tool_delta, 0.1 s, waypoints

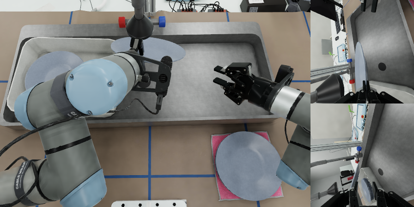R 201 541 300, -67 41 62, 16 89 -43, 41. L -33 490 316, 16 75 64, -14 66 -74, 4. Camera 801, 1 94 35, 100 -2 0

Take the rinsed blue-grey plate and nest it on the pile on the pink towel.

R500500505499499499499 L568527551537526507497
